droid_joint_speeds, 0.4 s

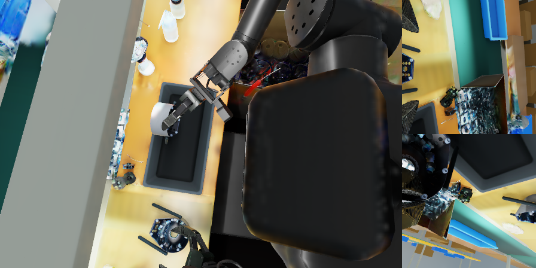R joints -21 -71 82 -117 58 19 -8, 332 -138 186, 61 62 -49, 18 49 85, 8. L joints 58 9 5 -144 4 26 -5, 272 225 225, 81 -13 -58, -17 -99 -2, 95. Camera 183 26 1014, 3 -19 -98, -99 -14 0

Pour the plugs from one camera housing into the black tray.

[0.22, 0.11, 0.01, 0.26, 0.50, 0.26, -0.39, 1.00, 0.00, 0.00, 0.00, 0.00, 0.00, 0.00, 0.00, 0.00]
